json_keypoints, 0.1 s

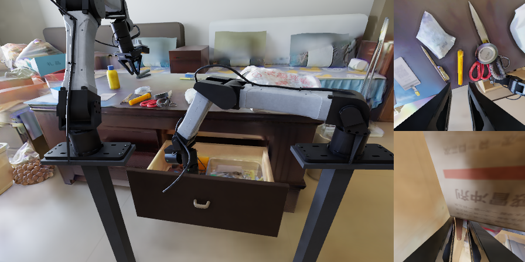R 125 59 234, -39 -11 -91, 91 -22 -36, 24. L 451 330 651, 17 -10 -98, -43 -90 2, 31. Camera -408 1 801, 89 7 -45, 6 -100 -3
{"right": {"points": [172.3, 72.5, 343.9, 105.4, 63.6, 242.2, 145.5, 54.1, 226.3]}, "left": {"points": [430.9, 341.8, 768.5, 440.5, 307.1, 651.3, 462.4, 352.9, 650.5]}}

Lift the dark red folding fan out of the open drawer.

{"right": {"points": [171.6, 72.8, 341.0, 106.7, 64.4, 238.5, 143.4, 56.2, 223.8]}, "left": {"points": [430.9, 341.8, 768.6, 440.5, 307.1, 651.4, 462.4, 352.8, 650.6]}}
